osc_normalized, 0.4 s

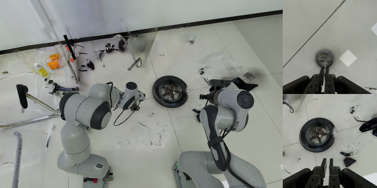R 353 -370 396, 49 1 -87, -4 -100 -3, 10. L 437 72 23, -3 0 -100, -54 -84 2, 6. Camera -99 34 1256, 48 -3 -88, -1 -100 2

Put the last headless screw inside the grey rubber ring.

[0.000, 0.000, 0.000, 0.000, 0.000, 0.000, 0.77, 0.002, -0.001, 0.000, 0.001, -0.002, 0.000, 0.99]
